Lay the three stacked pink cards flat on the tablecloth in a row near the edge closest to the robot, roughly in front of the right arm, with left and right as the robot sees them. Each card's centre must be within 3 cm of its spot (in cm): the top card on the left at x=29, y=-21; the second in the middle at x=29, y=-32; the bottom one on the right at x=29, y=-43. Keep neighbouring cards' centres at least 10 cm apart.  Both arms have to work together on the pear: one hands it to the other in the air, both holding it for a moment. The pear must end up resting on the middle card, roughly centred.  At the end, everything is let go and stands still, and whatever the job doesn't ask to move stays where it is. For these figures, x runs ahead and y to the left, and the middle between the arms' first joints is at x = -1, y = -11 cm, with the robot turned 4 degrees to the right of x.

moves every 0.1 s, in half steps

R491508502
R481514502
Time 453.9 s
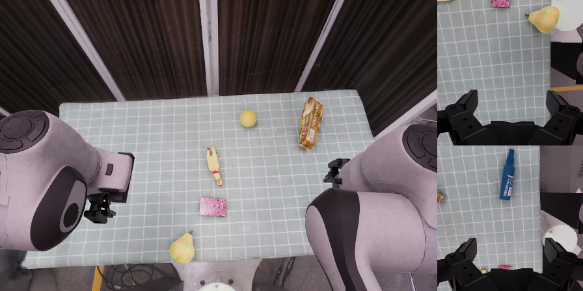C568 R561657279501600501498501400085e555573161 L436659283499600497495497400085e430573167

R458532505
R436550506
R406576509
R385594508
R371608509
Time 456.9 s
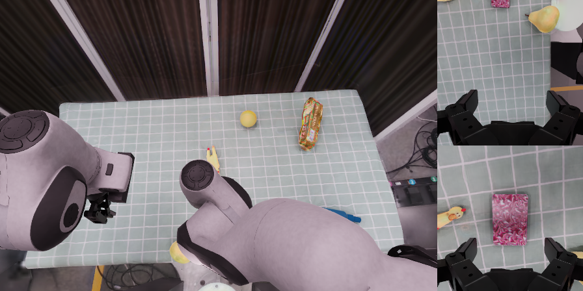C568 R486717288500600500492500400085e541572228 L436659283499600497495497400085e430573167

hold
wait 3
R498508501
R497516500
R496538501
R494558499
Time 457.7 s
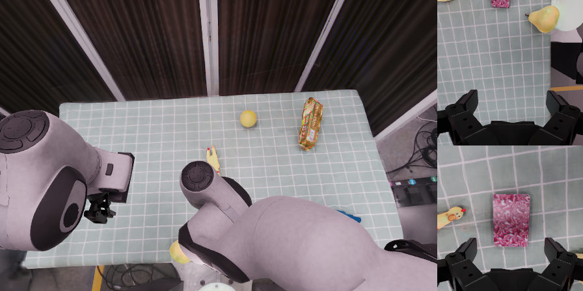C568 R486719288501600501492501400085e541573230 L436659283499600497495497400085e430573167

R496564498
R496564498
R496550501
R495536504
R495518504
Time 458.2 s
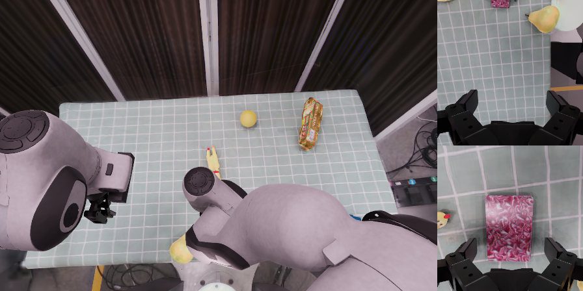C568 R486729288500600500492500400085e538578238 L436659283499600497495497400085e430573167

R495506504
R495500504
R498498504
hold
hold
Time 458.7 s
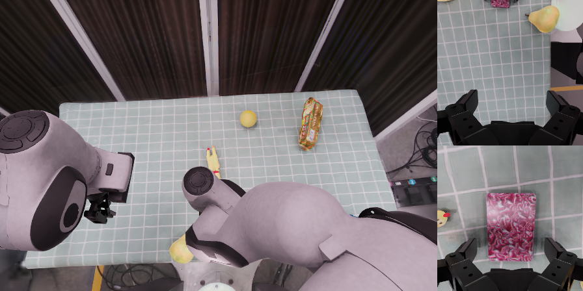C568 R486729288500600500492500400085e538578239 L436659283499600497495497400085e430573167

hold
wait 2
R499500498500500500468
R500500500500500500468
R500500500500500500472
R502502499500500500480
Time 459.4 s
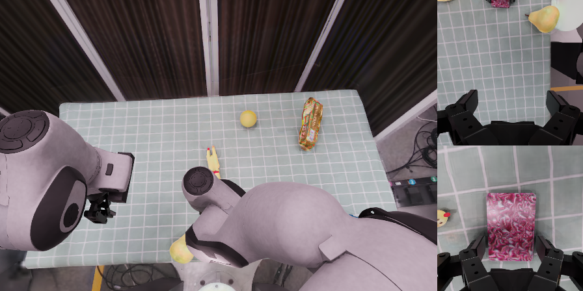C568 R486729288500600500492500400060e538578239 L436659283499600497495497400085e430573167

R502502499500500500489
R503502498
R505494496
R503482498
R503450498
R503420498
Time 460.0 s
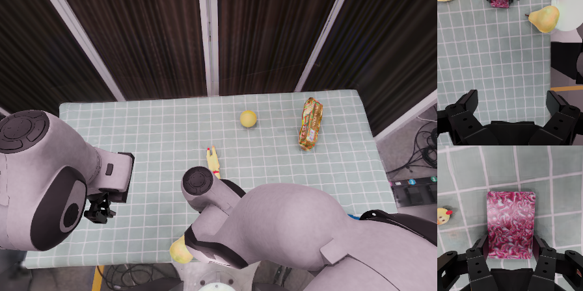C568 R485728289500600501491501400054e538578238 L436659283499600497495497400085e430573167

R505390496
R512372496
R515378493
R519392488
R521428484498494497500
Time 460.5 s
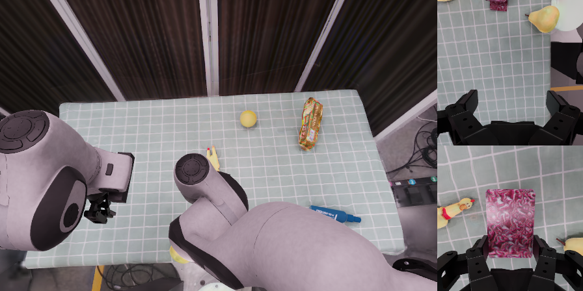C568 R483709290499600501490501401054e542570224 L436659283499600497495497400085e430573167

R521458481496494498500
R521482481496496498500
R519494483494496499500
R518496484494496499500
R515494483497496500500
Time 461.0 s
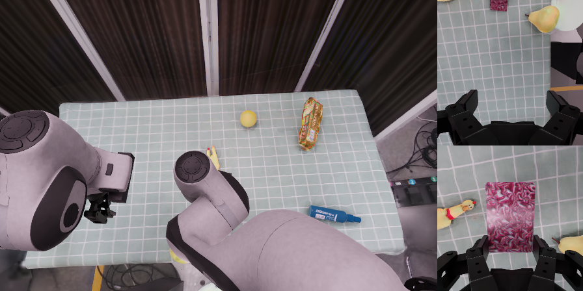C568 R485707289500600500490500400054e542569220 L436659283499600497495497400085e430573167

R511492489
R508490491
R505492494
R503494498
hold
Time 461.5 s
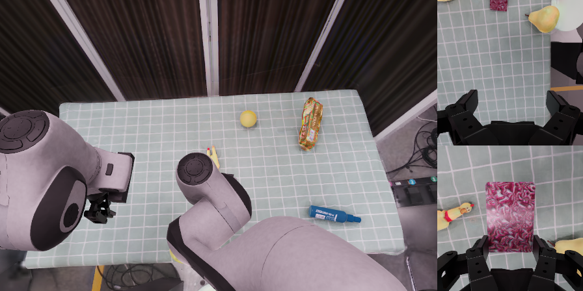C568 R486705288500600500492500400054e543568218 L436659283499600497495497400085e430573167

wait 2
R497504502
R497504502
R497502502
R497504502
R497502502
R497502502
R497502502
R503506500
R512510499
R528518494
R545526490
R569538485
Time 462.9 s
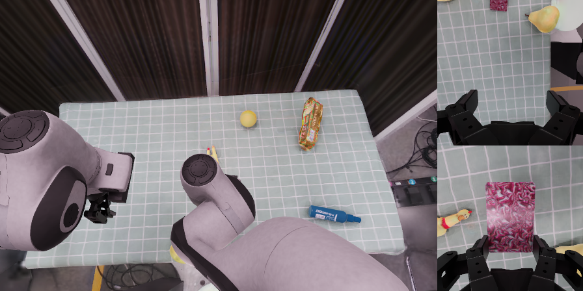C568 R490708287501600499491499400054e544568218 L436659283499600497495497400085e430573167

R585544483
R606552477
R618554473
R625554469
R627552468
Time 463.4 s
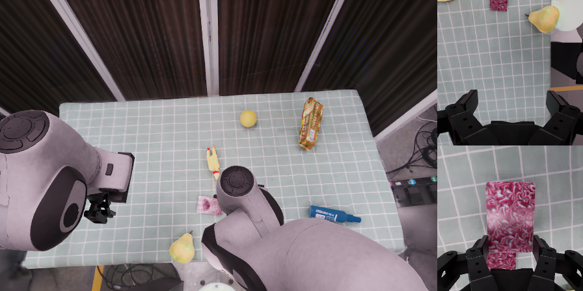C568 R509718283500600498491498400054e546568220 L436659283499600497495497400085e430573167

R618544470
R609538471
R593530476
R578526480
R560522486
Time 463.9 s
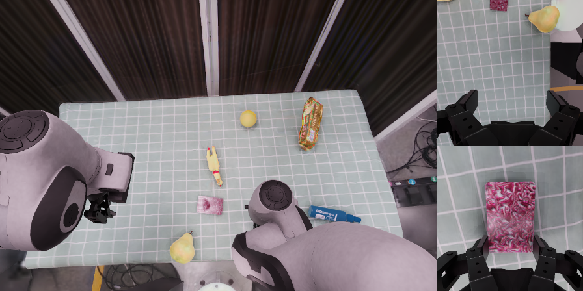C568 R528725278500600498490498401054e550568221 L436659283499600497495497400085e430573167

R545522490
R529522495
R518520497
R507516500
R500510500
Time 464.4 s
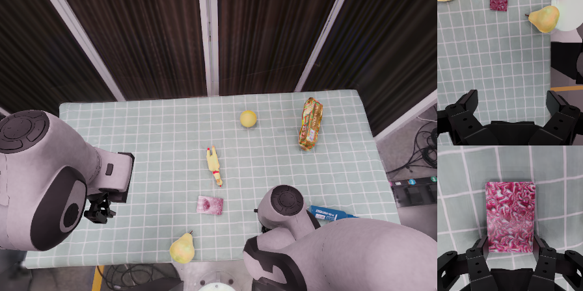C568 R534728276501600499492499400054e552569224 L436659283499600497495497400085e430573167

R498504501
R496502501
R497500502
R497500502
hold
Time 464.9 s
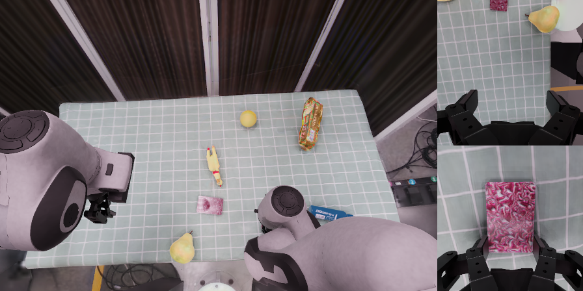C568 R534728277500600500492500400054e552569225 L436659283499600497495497400085e430573167

hold
hold
hold
hold
hold
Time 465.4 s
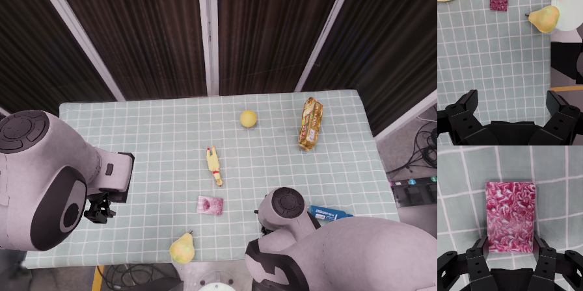C568 R534729276500600500491500400054e552569225 L436659283499600497495497400085e430573167

hold
R497500500500500500514
R497500500500500500514
R498500501500500500511
hold
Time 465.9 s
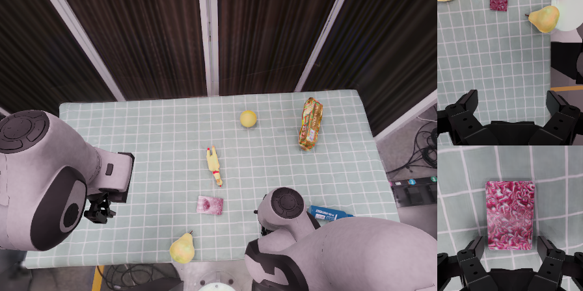C568 R533729276500600500491500400068e552569225 L436659283499600497495497400085e430573167

R502484499
R504466495
R517456469483498501500
R534448443466496501500
R544454433451494502500
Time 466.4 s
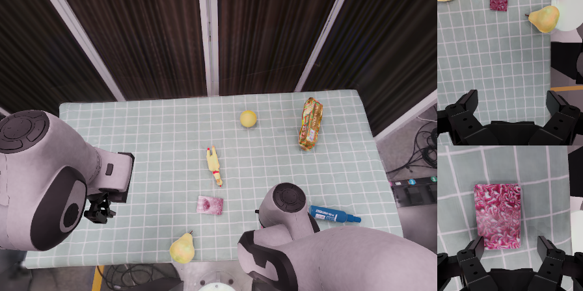C568 R535726271500599490490490401068e551568220 L436659283499600497495497400085e430573167

R542462437448494505500
R528480458462496506500
R516496475478496507500
R505510486488496507500
R497520490492496506500
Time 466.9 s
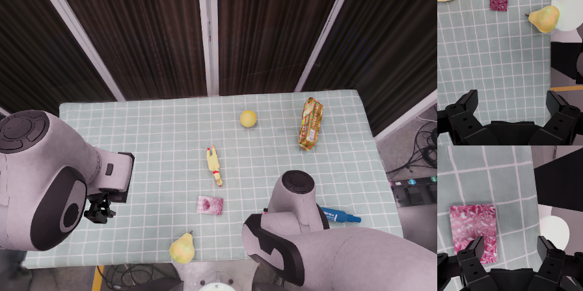C568 R539724265500596473490473404068e552567217 L436659283499600497495497400085e430573167

R492530493494498505500
R492538499495498506500
R492534503496498505500
R494528505498496504500
R477522503
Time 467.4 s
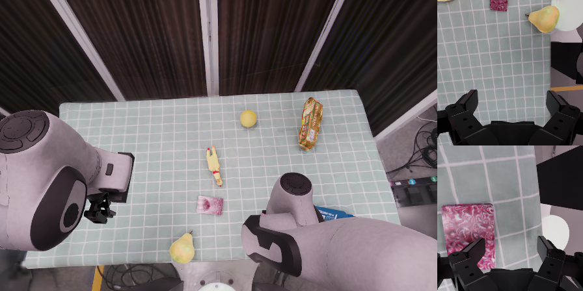C568 R538728264498596472491472404068e552568222 L436659283499600497495497400085e430573167

R458518502
R426514499
R396512497
R377510494
R367510494
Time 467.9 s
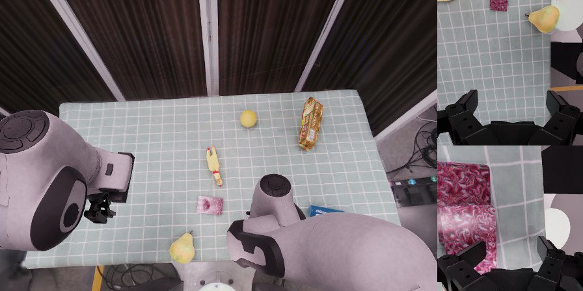C568 R526730263500596472493473404068e549570226 L436659283499600497495497400085e430573167

R380510494
R394508496495504504500
R426482499495504504500
R452456499495504504500
R462430506495502504500
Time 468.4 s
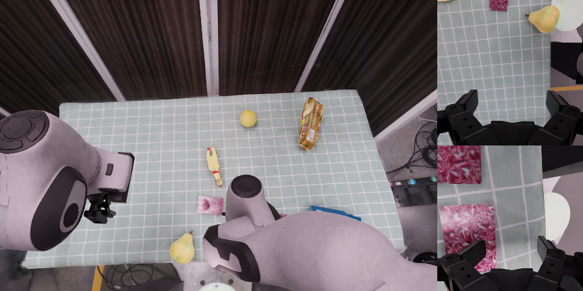C568 R511729263499596472492472404068e545571227 L436659283499600497495497400085e430573167

R464412512
R445418543508502501500
R425432570520502500500
R412454586527504499500
R407474589530504497500
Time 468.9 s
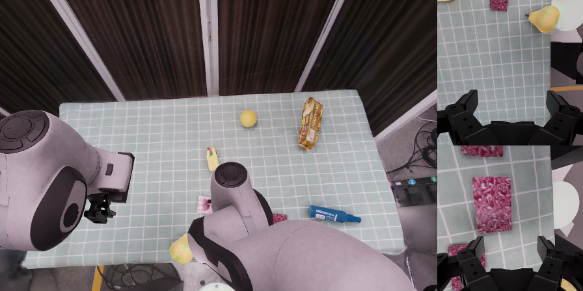C568 R500717274499598482490482402068e544569220 L436659283499600497495497400085e430573167

R413488584528504496500
R420500577522504499500
R434506566517504499500
R446508561513504500500
R461508548510504500500
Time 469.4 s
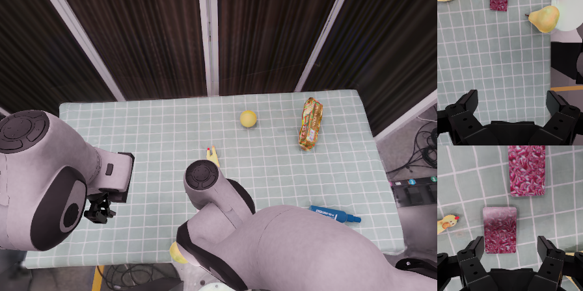C568 R489715285500600497488497401068e542571225 L436659283499600497495497400085e430573167

R470506536506502501500
R480504523
R488502514
R493500510
R496500508
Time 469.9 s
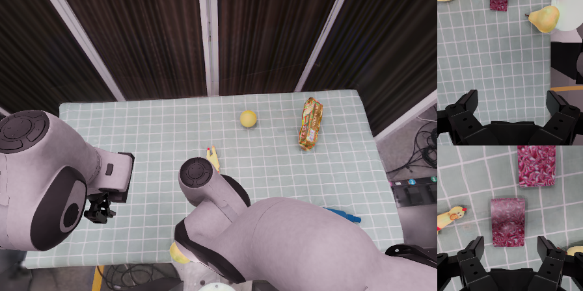C568 R485716289500600500487500401068e541572228 L436659283499600497495497400085e430573167

R496500508
R496500508
R496500505
R498502504
hold
hold
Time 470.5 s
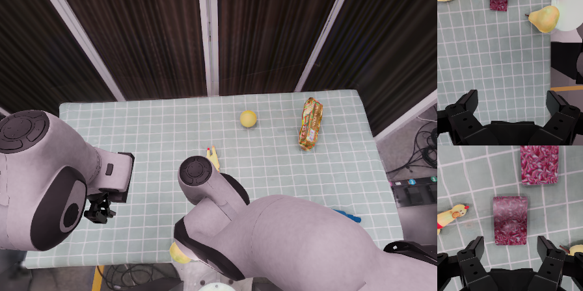C568 R485716290500600500487500401068e541572229 L436659283499600497495497400085e430573167

hold
hold
hold
hold
R499508498500500500511
R497518500500498500511
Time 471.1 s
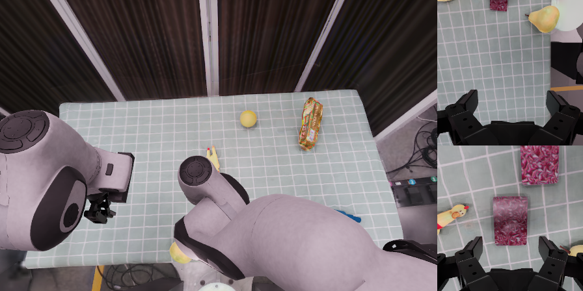C568 R485717290500600500488500401075e541573230 L436659283499600497495497400085e430573167

R496540498500498500507
R494560499
R493568500
R491568502
R490554503
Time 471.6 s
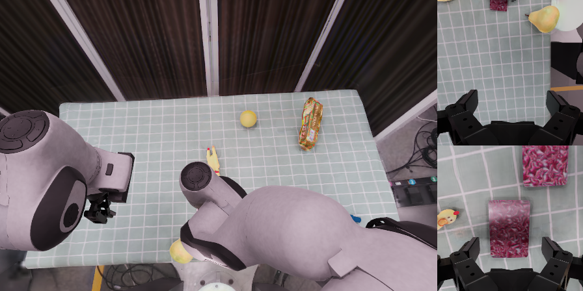C568 R486726289501600499489499401078e539576236 L436659283499600497495497400085e430573167

R491540505
R491522505
R491510505
R491502505
R492498503
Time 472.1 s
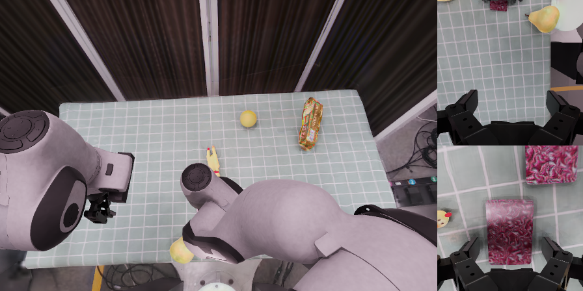C568 R485730289501600499488499401078e537579240 L436659283499600497495497400085e430573167

R494498502
R496500501
hold
hold
hold
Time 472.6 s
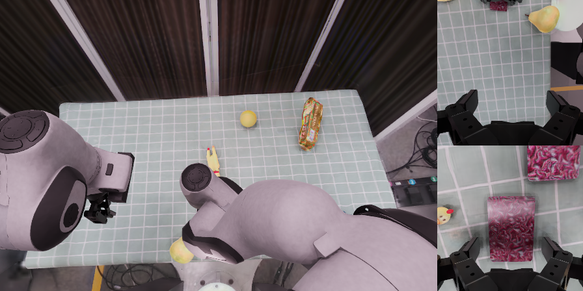C568 R484730290500600500488500401078e537579240 L436659283499600497495497400085e430573167

hold
hold
hold
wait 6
R500498500500500500475
R500498500500500500475
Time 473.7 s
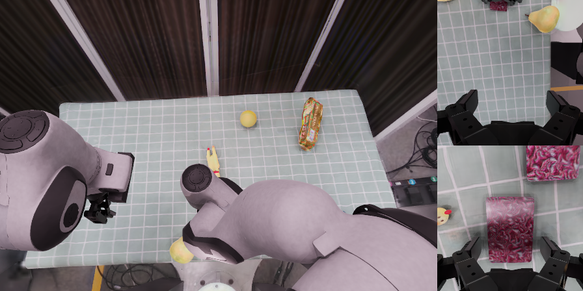C568 R484730290500600500488500401070e537579240 L436659283499600497495497400085e430573167

R500498500500500500478
R501504494499500498487
R502508499499500498495
R502510503
R502502503
R502496503
R507480502
R511464501
R535454496
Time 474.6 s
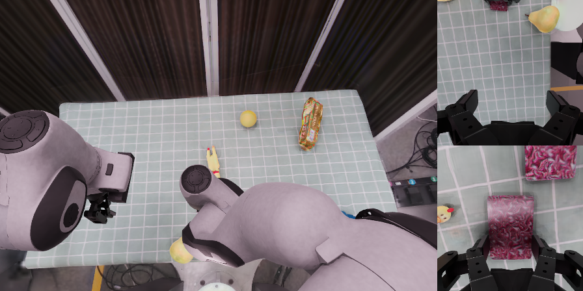C568 R484728290499600501488501401053e537578238 L436659283499600497495497400085e430573167

R557448489
R571448484
R578452480
R558462480
R538470484
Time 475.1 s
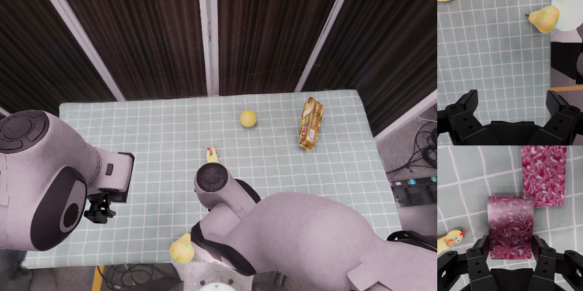C568 R494723289500600501487501401053e542574232 L436659283499600497495497400085e430573167

R517476487
R507480490
R507484492
R508484494
R508486497
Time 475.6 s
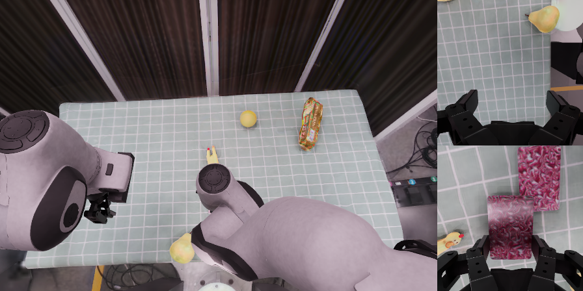C568 R495721288500600500488500401053e542572230 L436659283499600497495497400085e430573167

R506488498
R504492499
hold
hold
R499504498
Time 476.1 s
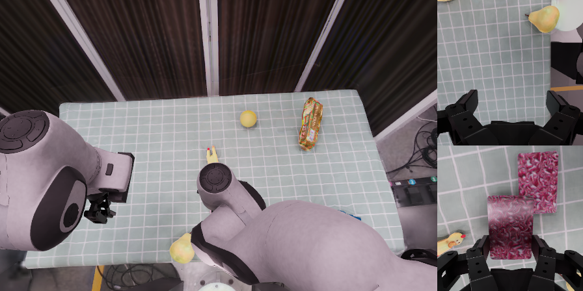C568 R496720287500600500489500401053e543571228 L436659283499600497495497400085e430573167

R497504500
R498504501
R497504502
R497504502
R497504502
R497504502
R497502502
R506504501 L506508495498496501500
R516504498 L514514492500494503500
R540504492500502500500 L531534478496486505500
R563504487 L548552468495478509500
R594502481501504502500 L572576452493468513500
R617498475504506502500 L590594443493460513500
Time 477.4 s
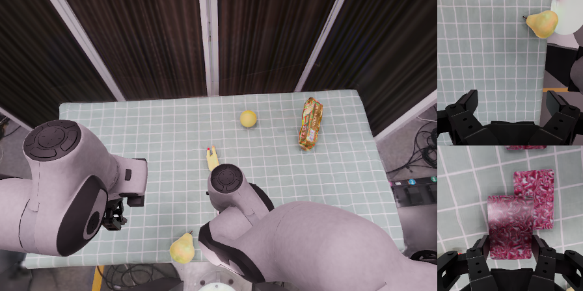C568 R504722285500600497487497401053e545571227 L442665278494600493506493400085e432573167

R642494469504506502500 L604610435492454516500
R659490464506506501500 L610618430491450517500
R666488460507506500500 L608620430489448519500
R669488461507506500500 L606620431489448519500
R662490461507504500500 L599612439491452517500
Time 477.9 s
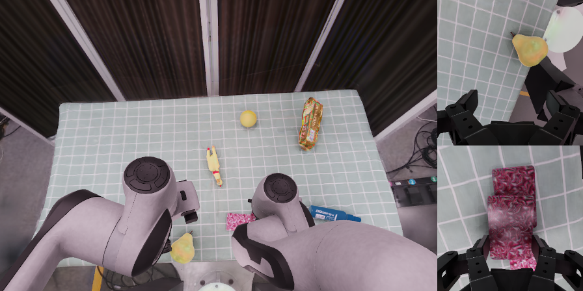C568 R532723279499600497482497402053e551568220 L461684265485598485536491407085e436571172

R656492463507502500500 L594606442491454515500
R638496469507500500500 L575598453492464509500
R623500473507500500500 L555596460492472506500
R598502480506500498500 L530586470494482502500
R581504483 L515578476496488501500
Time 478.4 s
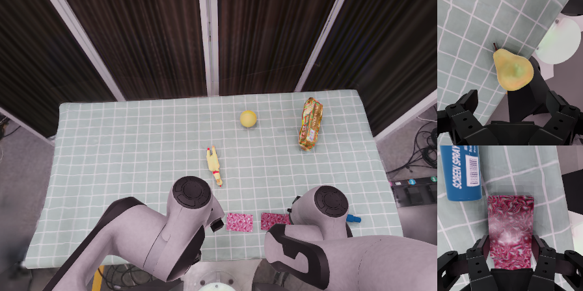C568 R556724274499600498480497402053e556567216 L471699258482596478552491415085e440567185

R557502489506498498500 L507560482497492500500
R542500493504496499500 L503546488499494498500
R525498496504496499500 L504530492
R513498500 L504520495
R507498502 L503514498
